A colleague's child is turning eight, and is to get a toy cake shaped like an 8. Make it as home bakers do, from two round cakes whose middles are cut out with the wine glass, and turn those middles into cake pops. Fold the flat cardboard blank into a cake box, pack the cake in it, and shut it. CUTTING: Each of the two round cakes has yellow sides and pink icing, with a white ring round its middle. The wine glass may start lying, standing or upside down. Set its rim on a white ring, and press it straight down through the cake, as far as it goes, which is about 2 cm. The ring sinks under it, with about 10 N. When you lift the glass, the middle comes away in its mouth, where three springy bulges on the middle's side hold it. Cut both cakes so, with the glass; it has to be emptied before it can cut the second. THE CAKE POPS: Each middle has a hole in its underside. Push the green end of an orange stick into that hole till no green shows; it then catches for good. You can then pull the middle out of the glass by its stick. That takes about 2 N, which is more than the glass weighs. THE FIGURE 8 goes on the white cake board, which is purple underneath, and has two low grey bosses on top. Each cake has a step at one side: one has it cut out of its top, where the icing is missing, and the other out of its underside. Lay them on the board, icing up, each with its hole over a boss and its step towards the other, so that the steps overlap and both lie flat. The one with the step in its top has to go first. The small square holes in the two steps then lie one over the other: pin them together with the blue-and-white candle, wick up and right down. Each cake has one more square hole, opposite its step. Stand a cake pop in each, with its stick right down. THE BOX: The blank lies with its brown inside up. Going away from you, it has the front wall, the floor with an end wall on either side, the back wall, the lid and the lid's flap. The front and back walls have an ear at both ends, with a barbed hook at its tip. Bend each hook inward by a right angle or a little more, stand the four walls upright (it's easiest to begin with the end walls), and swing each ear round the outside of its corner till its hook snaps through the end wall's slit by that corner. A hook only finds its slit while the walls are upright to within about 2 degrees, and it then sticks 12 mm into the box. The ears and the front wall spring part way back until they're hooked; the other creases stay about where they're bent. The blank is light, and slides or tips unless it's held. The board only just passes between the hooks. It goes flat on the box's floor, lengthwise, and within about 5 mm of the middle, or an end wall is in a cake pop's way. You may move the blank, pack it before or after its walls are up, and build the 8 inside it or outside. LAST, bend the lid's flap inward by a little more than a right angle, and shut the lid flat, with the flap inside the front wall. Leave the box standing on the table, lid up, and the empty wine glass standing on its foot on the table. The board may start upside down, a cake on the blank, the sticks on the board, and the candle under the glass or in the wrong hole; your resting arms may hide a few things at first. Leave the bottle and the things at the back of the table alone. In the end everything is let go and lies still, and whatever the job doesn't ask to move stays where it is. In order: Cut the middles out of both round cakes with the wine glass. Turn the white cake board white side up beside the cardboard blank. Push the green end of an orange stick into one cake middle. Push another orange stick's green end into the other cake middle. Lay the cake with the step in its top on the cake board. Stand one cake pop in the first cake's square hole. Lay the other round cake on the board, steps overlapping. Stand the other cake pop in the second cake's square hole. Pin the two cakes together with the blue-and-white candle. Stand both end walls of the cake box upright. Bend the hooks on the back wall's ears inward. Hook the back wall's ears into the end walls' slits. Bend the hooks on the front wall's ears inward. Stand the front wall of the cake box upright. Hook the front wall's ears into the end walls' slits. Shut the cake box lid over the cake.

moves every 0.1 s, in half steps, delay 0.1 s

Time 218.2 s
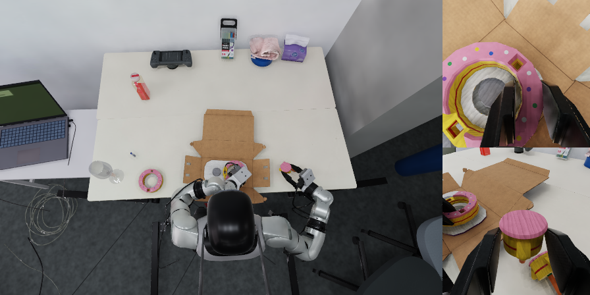C572 R566726303433525570573504568039e577713229 L525746297549576543566500425022e464719273

R481490493512492509490 L508498502
R481490493512492509490 L506496501
R479490493514490511490 L506496501
R479490493514490511490 L506496501
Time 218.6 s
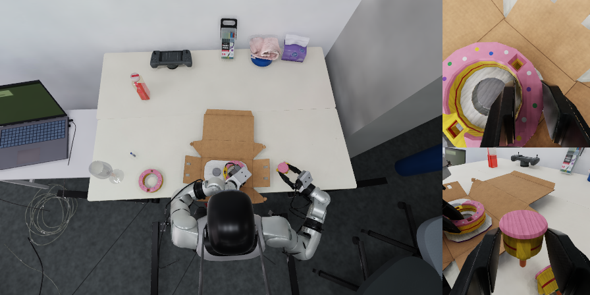C572 R563725302429516569570501571039e574716229 L526747297549575544566500425022e464719273

R479490493514490511490 L506496501
R481490493512492509490 L506496501
R487492495507494506490 L504496499
R493492496503496503490 L504496501
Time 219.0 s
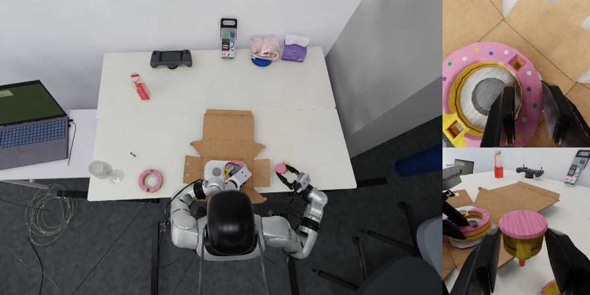C572 R560725302426508567567499574039e573718230 L526747297549575544566500425022e464719273

R495494497
R495494497
R495494497
R495494497
R497494497
R497496497
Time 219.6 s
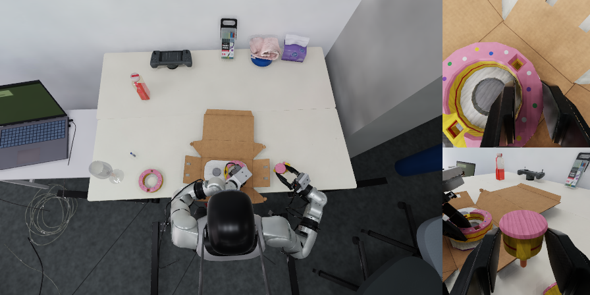C572 R560724301426507567567499575039e572718229 L526747297550575544566500425022e464719273

hold
hold
hold
hold
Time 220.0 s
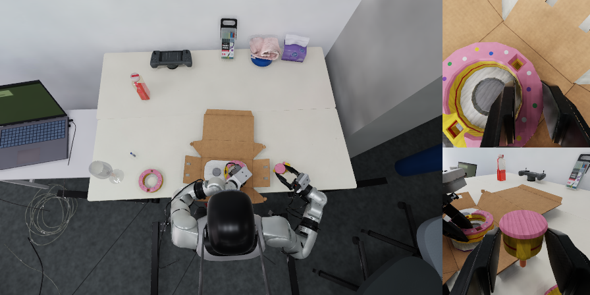C572 R560724301425507566566499575039e572718229 L526746297550575544566500425022e464719273

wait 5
L502500500502502500490
L506500501
L505502503
L502504500
L498504500
L499504498
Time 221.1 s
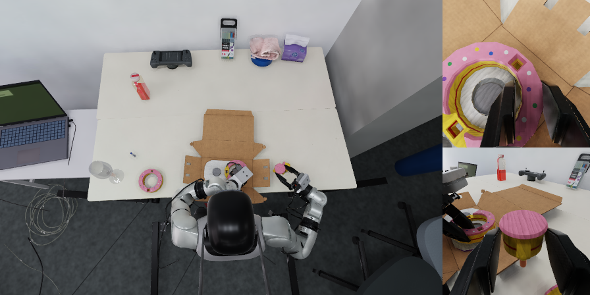C572 R560724301425507566566499575038e572718229 L527746298550574544566500425022e465719274

L499506498
L498508500
L499512498
L497516497
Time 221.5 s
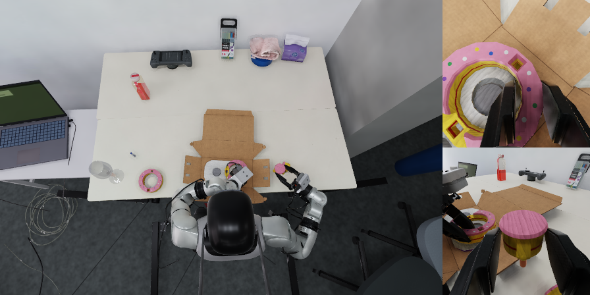C572 R560724301425507566566499575038e572718229 L527747298551574544566501424022e465719274

L497516497
L496516499
L496512499
L495510497
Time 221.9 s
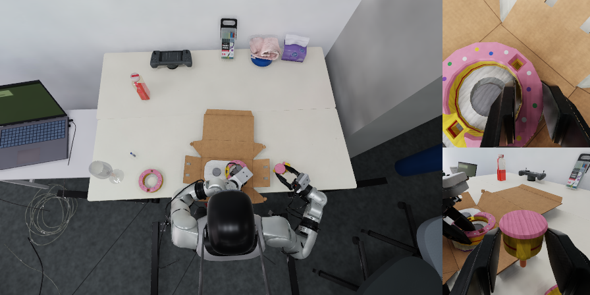C572 R560724301425507566566499575038e572718229 L528748298551574545566501424022e465720273

L495508497
L495508497
L495508497
L495508497
L495508497
L497508495
L497506495
L497506495
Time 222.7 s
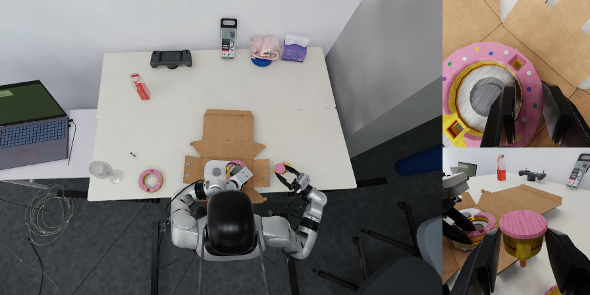C572 R560724301425507566566499575038e572718229 L528748298551573545566500425022e465720273

L497506495
L497506495
L497506495
L497506497
L497506497
L497506497
L497506497
L497506497
L500506498
L502506499
L504506499
L506506499
L504506499
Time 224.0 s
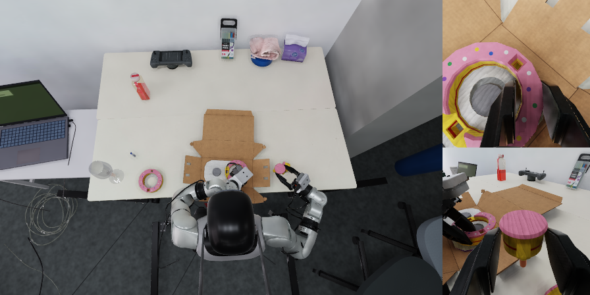C572 R560724301425507566566499575038e572718229 L528748298550574545566501425022e465720273

L502504499
L499504496
L497506495
L496506493497504503490
L494508492497504505490
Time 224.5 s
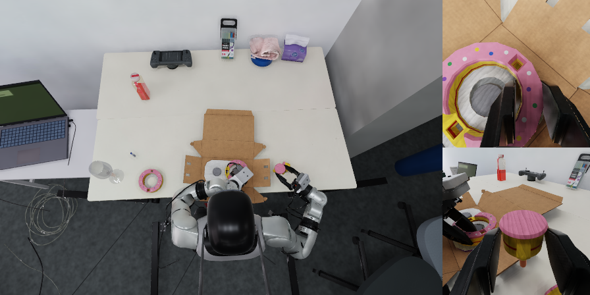C572 R560724301425507566566499575038e572718229 L528748298550574546566501425022e465720273

L494510492497504505490
L494512492497504503490
L493512494
L495510495
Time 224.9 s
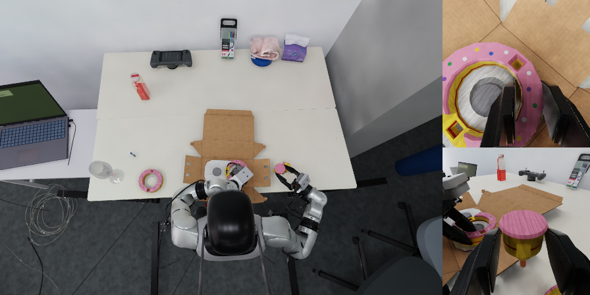C572 R560724301425507566566499575038e572718229 L528748298551574545565501424022e465720273

L495510497
L495510497
L495510495
L495510497
L495510497
L495510495
L495510495
L495510497
L495510497
L495510497
L495510497
L495510497
L495510495
L497506495
L497500497
L500500498
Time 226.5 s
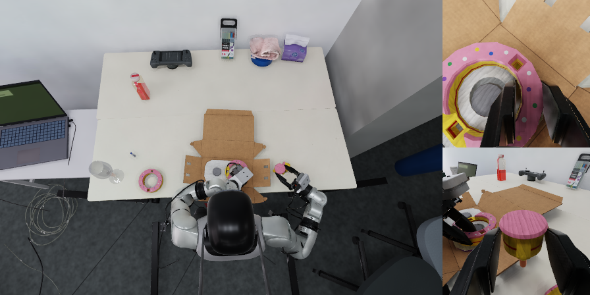C572 R560724301425507566566499575038e572718229 L528748298551574545565502424022e465719273

L502500499
L507500504
L510498502
L508498502
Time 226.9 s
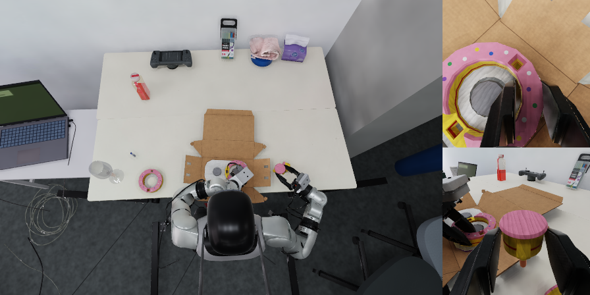C572 R560724301425507566566499575038e572718229 L528749298549575544565502424022e465719274

L506498501
L500498500
L497498497
L495498497
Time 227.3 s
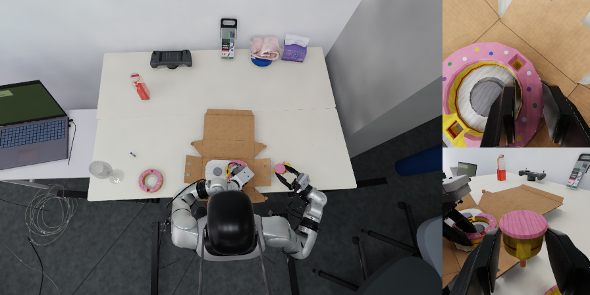C572 R560724301425507566566499575038e572718229 L528749298549575544565502424022e466719274

L493498494
L495502495
L499504498
L500506498
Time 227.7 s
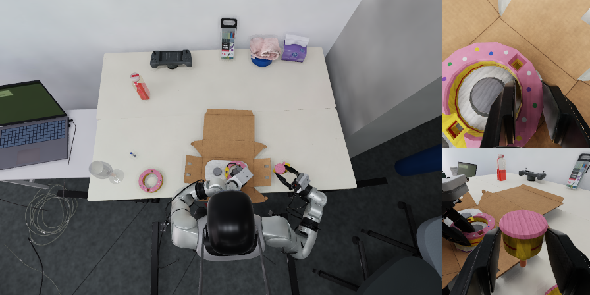C572 R560724301425507566566499575038e572718229 L527749297550575544565502424022e465719273

L500510498
L499510498
L499510498
L499510498
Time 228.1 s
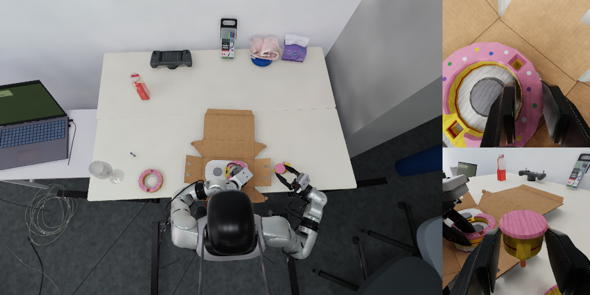C572 R560724301425507566566499575038e572718229 L528749297551574544565501424022e465720273

L497510497
L497510497
L497510497
L497510497
L497510497
L497510497
L497510497
L497510497
L497510497
L497510497
L497510497
L497510497
L497510497497500503515
L497510497497500503515
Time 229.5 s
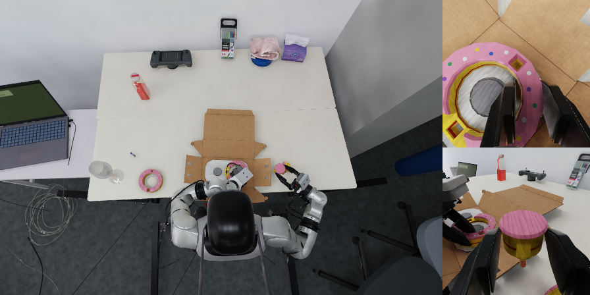C572 R560724301425507566566499575038e572718229 L528749298551574544565501424022e465720273

L497506495497500503513
L499498498
L498492500
L500488500
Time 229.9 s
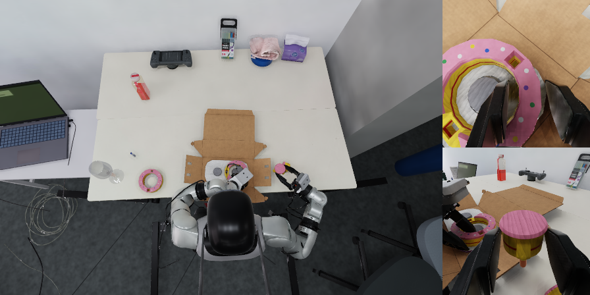C572 R560724301425507566566499575038e572718229 L527750297550575543564501424036e465720273

L501482502
L501478502
L505470505
Re509490498 L507464506
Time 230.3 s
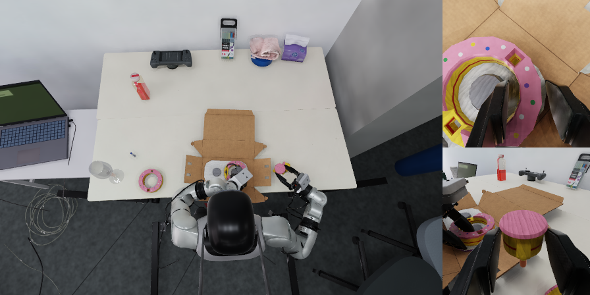C572 R560724301425507566566499575038e573718229 L526750296547577542565502424036e465719273

Re509490496 L509454504
L509446504
L483452519501494496500
L457466533499486498500
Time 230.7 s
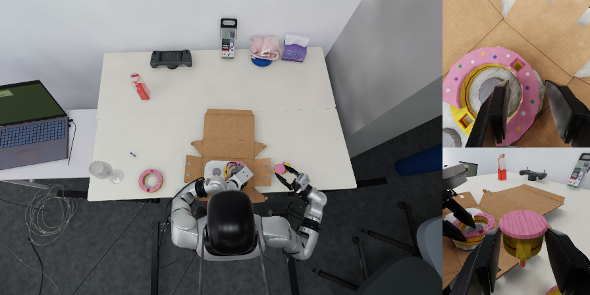C572 R559724301425507566566499575038e573717229 L526744297547577543565503424036e465718275

L441474542497482497500
L440474544497482497500
L437474543499482498500
L437474543499482496500
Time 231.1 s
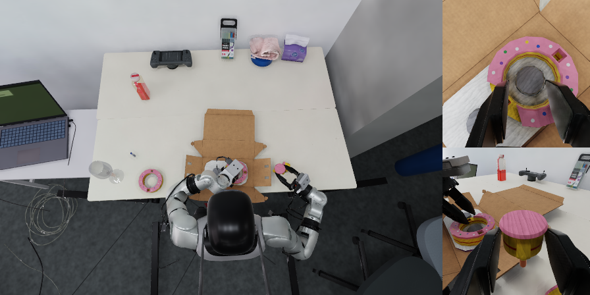C572 R559724301425507566566499575038e573717229 L514742303540579546573502432036e458715276

L463476528501488494500
R479502501 L459478519499488494506
R456502502500498502490 L447478516499488496506
R438502502 L428478520499482498500
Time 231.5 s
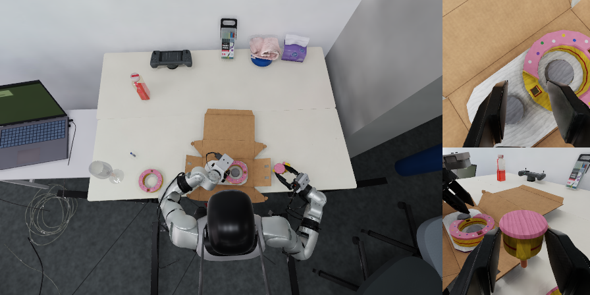C572 R558723301425506566566500575038e573717228 L504741308536581547579501438039e451712274

R434504503498496501490 L429478514499482498500
R434504503 L428478508501482496500
R434504503498496501490 L427478505501482496500
R434506501498496501490 L429478506501482496500
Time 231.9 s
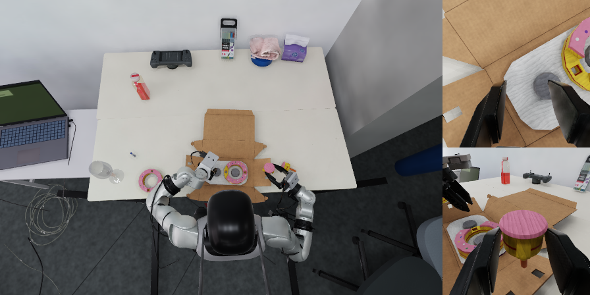C572 R548723302424505565565501576038e570719227 L489740308528583548585501447041e442708269

R432506501 L428478508501482496500
R432504501498496501490 L429480506501482496500
R430504502 L426482507503482497500
R430502502498496501490 L424482511504480499500
